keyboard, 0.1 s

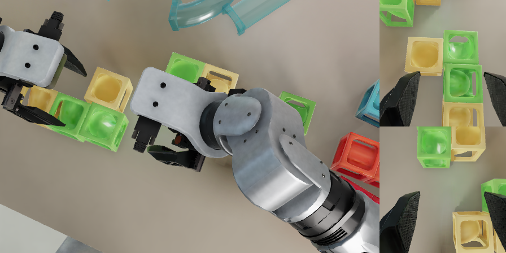R -31 596 128, -56 80 20, 35 1 94, 62. L -145 602 162, 60 76 -24, -33 -4 -94, 63. Camera 678, 0 98 21, 100 0 0

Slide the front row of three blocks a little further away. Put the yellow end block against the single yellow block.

R> a20 s2 x1 L> a11 f1 s3 l1
